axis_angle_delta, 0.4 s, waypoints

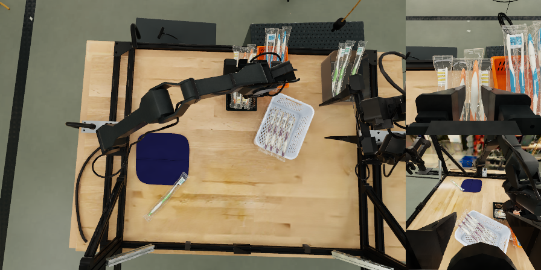R 57 -157 289, -14 84 -52, 99 15 -1, 79. L 291 1 94, 69 -1 -72, -1 -100 0, 20. Camera -48 154 873, 10 0 -100, 3 -100 0

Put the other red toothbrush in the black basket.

right position: 0.0 0.0 0.0; gripper: 8.0
left position: 0.0 0.0 -0.2; gripper: 3.5
